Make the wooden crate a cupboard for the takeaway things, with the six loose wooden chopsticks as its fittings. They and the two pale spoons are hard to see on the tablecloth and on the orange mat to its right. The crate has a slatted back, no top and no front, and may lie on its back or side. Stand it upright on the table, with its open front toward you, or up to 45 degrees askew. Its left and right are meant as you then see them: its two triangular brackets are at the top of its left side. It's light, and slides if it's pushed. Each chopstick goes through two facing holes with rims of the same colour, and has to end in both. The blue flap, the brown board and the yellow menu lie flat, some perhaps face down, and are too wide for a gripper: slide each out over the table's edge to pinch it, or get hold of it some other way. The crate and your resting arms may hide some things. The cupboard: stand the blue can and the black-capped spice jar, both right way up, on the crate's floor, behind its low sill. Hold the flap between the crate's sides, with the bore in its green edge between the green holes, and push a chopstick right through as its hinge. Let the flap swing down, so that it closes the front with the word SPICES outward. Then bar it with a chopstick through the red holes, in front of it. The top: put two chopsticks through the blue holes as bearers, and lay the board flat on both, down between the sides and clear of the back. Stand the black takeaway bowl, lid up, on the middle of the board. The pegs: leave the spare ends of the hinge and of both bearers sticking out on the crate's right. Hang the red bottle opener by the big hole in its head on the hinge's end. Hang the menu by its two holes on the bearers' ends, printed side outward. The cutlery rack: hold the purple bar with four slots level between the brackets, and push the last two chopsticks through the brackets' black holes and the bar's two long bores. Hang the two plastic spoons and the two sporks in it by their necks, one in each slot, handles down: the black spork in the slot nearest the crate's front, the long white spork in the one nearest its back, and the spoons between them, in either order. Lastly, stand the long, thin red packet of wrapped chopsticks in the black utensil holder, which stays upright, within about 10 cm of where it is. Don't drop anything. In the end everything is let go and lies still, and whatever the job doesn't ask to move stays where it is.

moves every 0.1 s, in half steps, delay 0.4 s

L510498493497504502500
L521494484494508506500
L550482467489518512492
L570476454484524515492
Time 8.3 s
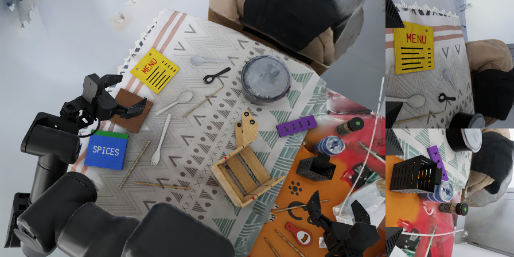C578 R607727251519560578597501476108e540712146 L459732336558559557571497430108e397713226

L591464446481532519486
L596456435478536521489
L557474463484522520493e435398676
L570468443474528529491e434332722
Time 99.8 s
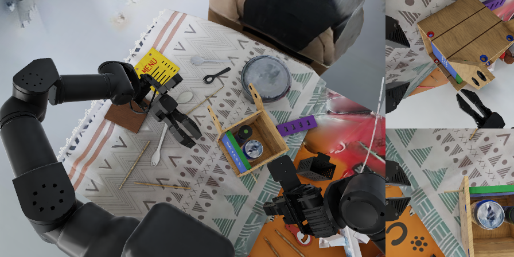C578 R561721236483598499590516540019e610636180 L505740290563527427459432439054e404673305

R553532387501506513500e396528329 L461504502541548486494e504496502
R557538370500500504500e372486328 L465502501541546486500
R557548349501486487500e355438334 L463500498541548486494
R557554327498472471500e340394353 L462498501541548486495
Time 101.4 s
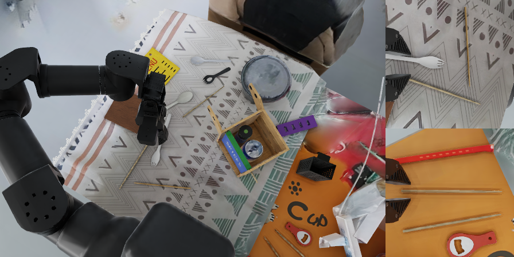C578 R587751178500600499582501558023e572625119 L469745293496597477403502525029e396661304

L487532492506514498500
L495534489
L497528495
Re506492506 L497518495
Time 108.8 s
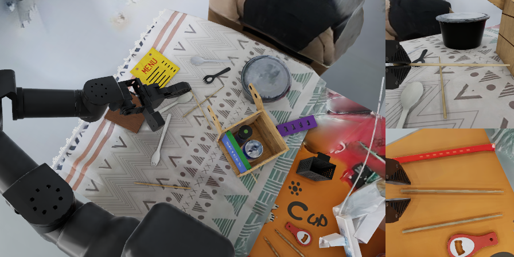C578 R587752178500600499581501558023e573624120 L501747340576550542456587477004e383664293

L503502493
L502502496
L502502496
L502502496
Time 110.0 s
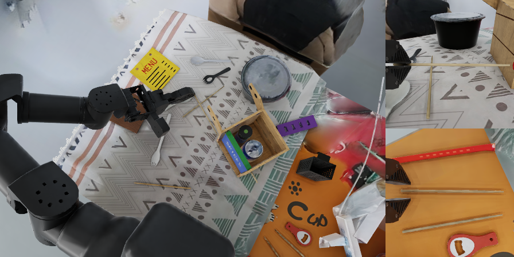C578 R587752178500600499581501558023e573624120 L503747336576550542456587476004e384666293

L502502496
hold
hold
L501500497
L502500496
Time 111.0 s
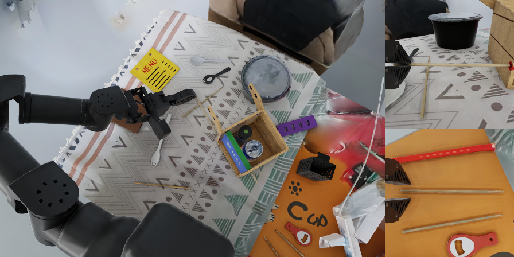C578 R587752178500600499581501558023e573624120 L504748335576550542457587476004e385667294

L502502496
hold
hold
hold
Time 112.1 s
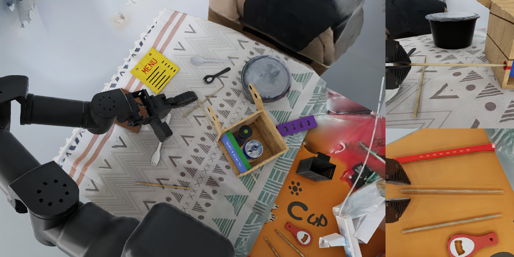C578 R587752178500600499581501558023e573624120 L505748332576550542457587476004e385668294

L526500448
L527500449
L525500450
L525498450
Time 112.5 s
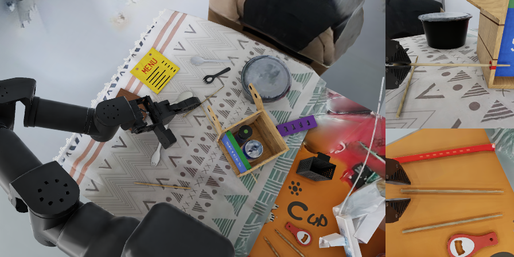C578 R587752178500600499581501558023e573624120 L509748326576550542457587476004e387670295

L526500448
L527500449
L523500454
L519500459e517530496
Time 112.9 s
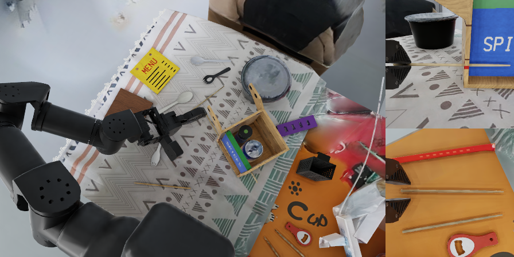C578 R587752178500600499581501558023e573624120 L514748316576550542456587476004e391675296

L514500470e510524493
L509500480
L505498492
L502498496
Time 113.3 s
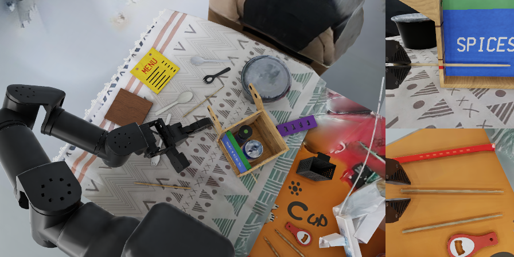C578 R587752178500600499581501558023e573624120 L519748308576550542456587476004e395679297

hold
hold
L504498495
L508498490
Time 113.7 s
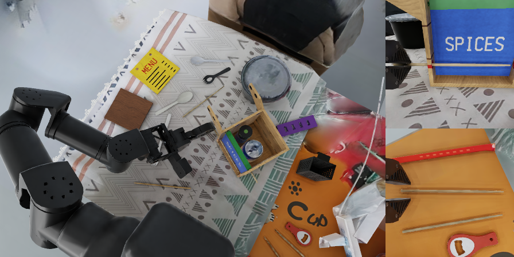C578 R587752178500600499581501558023e573624120 L520748305576550542456587476004e396682296

L506498491
L501500494
hold
hold
hold
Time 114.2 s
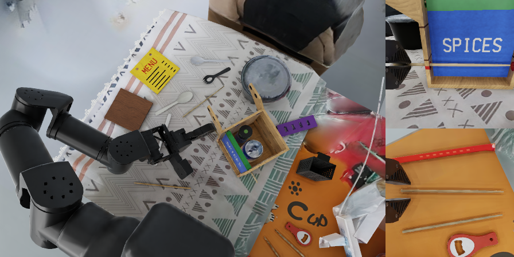C578 R587752178500600499581501558023e573624120 L521748304576550542457587476004e397683296

hold
L501500497503498501497
L502500496
L505502490
L505500492
L505500490
L505500490
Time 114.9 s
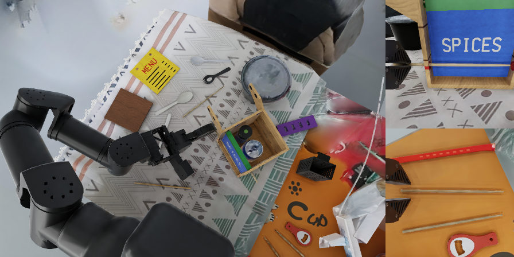C578 R587752178500600499581501558023e573624120 L521748304576549543457587477004e398683296

L507502486
L505502490
L503502491
hold
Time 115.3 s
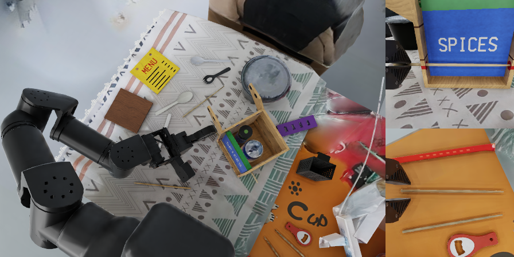C578 R587752178500600499581501558023e573624120 L522748302576549543457587477004e399685297

hold
hold
hold
L500500500500500500514
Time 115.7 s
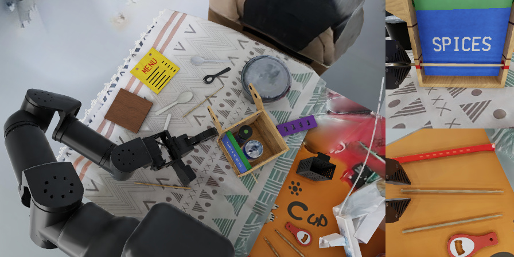C578 R587752178500600499581501558023e573624120 L523748301576549543457587477004e400686297

hold
L500500500500500500513
L500500500500500500506
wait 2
L484490498
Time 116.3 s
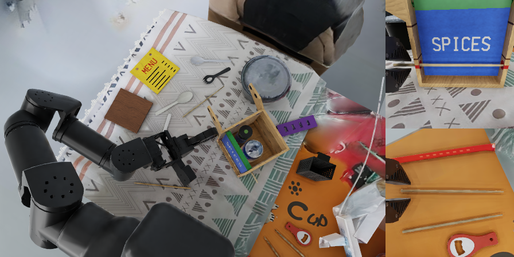C578 R587752178500600499581501558023e573624120 L523748301576549543457587476015e400686297

L466482496
L459482503
L463484510
L473488510
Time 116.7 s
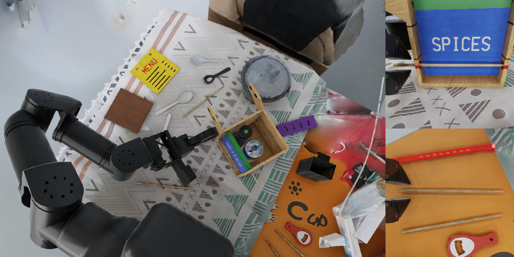C578 R587752178500600499581501558023e573624120 L522747300576549543457587477017e398685296

L485490510
L494494506
L499496506
L500496504
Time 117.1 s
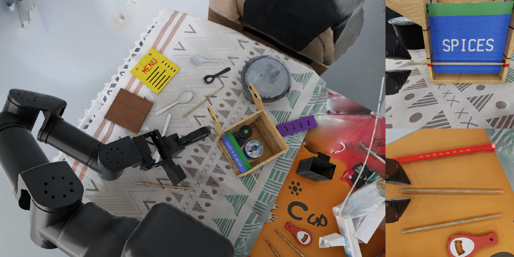C578 R587752178500600499581501558023e573624120 L514745301575550543456587476017e392680294

L500496504
L500496504
L502496503
L502496503
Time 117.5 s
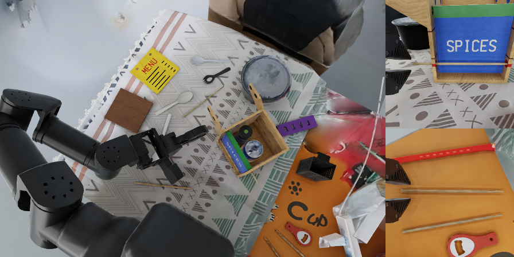C578 R587752178500600499581501558023e574624120 L514744302576550543456587476017e391678294

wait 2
R499504498
R499510498
R498514497
R499512498
R499512498
R500512500
R502512499
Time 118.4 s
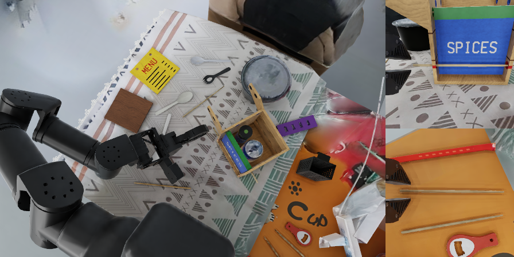C578 R587753178500600500581500558023e575625120 L514744302576549543457587476017e391678294

R502512499
R502512499
R501508502
R503506501
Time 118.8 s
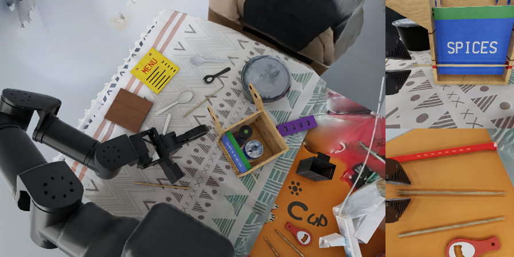C578 R587756177500600499581501558023e576627121 L514744302576549543457587476017e391678294

R503506501e509496506
R502506499e510496508
R500504500
R500504500
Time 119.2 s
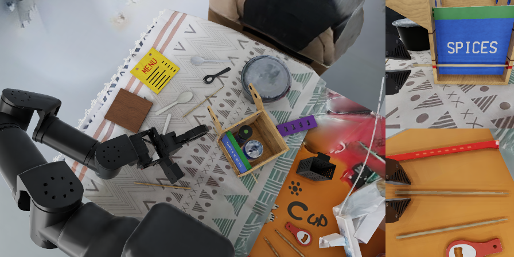C578 R587757177500600499581501558023e578628122 L514744302576549543457587476017e391678294

R500506500
R500500500
hold
R500498500
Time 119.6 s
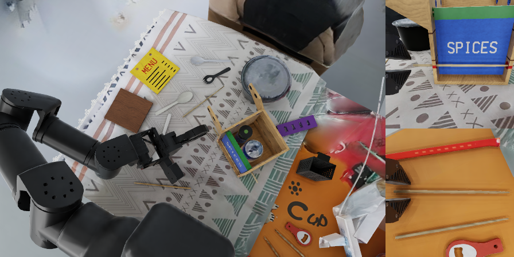C578 R587758177500600499581501558023e579628122 L514744302576549543457587476017e391678294

R500496500
hold
R499498498500500500477
R497500499500500500477
R498500501500500500484
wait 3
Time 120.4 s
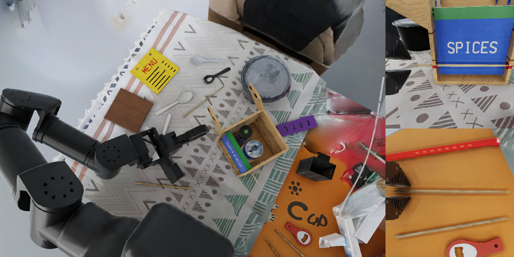C578 R587758177500600499581500558003e579627122 L514744302576549543457587476017e391678294

R500480500
R499460498
R503436501
R503418501
R506446501
R507482500e489478505
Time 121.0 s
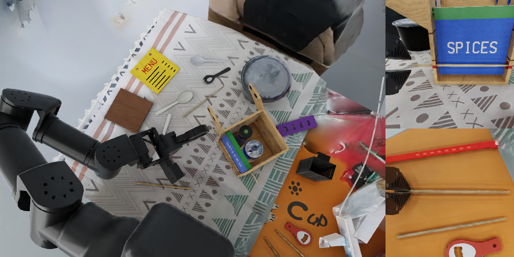C578 R586754177499600499582501558003e575625121 L514744302576549543457587476017e391678294

Re504490507
hold
hold
hold
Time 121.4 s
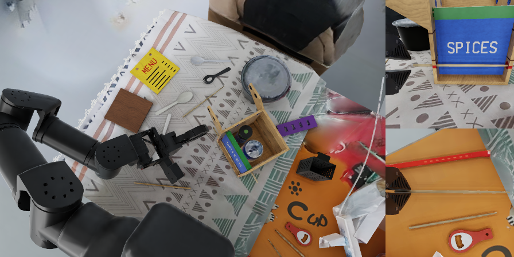C578 R587744178500600499582500558003e567618119 L514744302576549543457587476017e391678294

R503502512504504500497 L491502501495498503500
R504502528506508498497 L482502502493494507500
R510504563517518496497 L463500510484488515505
R513506597526526495497 L447502510475484521505
R515508622532532494497 L434494519471478526507
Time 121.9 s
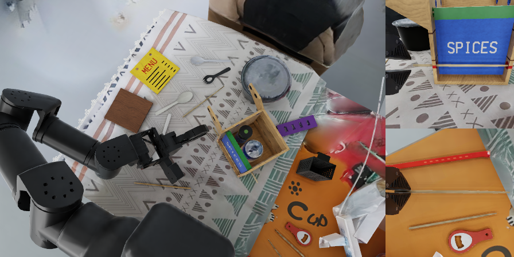C578 R587744178500600500582500557003e569619119 L513744302575551542456586475017e390677294

R518506641536534493497e558612512 L425498517467474531505
R514486643526528485497e593624552 L428492521467474531506
R516470635514522477497 L428494521467474531500
R519430628505498463497e646558651 L428492528469474530505
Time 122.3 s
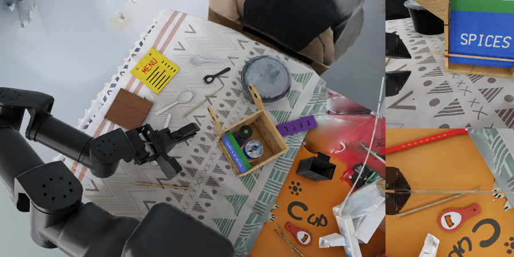C578 R590746193505599514591490539003e575632120 L501747303559570539447571454022e388673294

R528400617496484453497e647496691 L426494526467474531500
R530378602491470446497e627468699 L425496532470474531505
R528368594487462444497e598464696 L426498529470474531500
R507400584491466460497e567474666 L439500523474478526505e509502506
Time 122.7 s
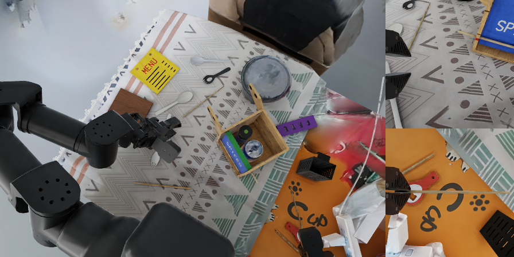C578 R591743215518596523595477522003e591649132 L485748304533591526443541428027e386667295

R492432576494474476497e542478635 L452500522480482520500e508506505
R489472553499490491497 L466504510485486514500
R490496528 L478504510492492510500
R492500517 L492502505
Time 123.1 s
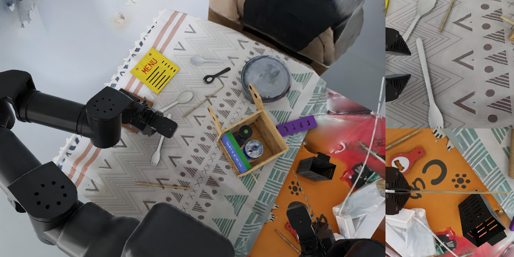C578 R595725229541589522580454538003e607647156 L469747309508599507451511413032e387664297

R495500510 L497502502
R498500504
hold
hold
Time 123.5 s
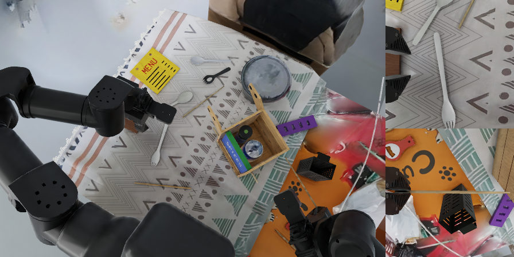C578 R593722237543587524576451542003e612645171 L464748310500600500457500410034e388665297

hold
R497496507
R493494512
R495496510
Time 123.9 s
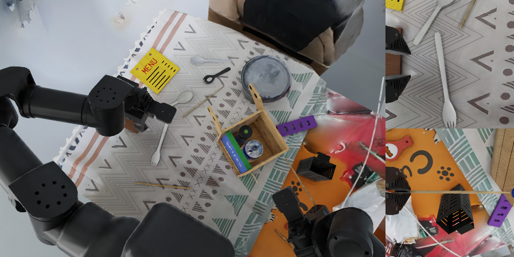C578 R593722237543587524576451542003e612645173 L464748310500600500456500410034e388665297

R498498504e500492512
hold
hold
hold
hold
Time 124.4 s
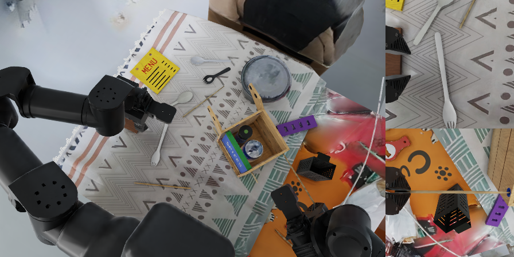C578 R592721239543587523576451542003e612644175 L464748310500600500456500410034e388665297

R498502501499500498497
R495502503
R496502505
R497500507
R495500508e499476517
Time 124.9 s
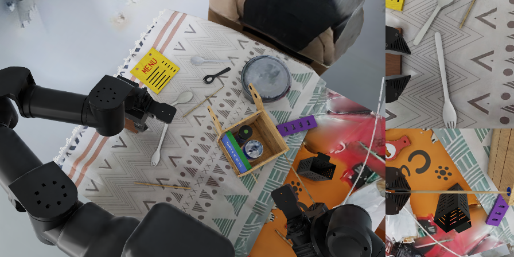C578 R592721239544587523576450542003e612643176 L464748310500600500456500410034e388665297

R495500508e500470519
R500498504
hold
hold
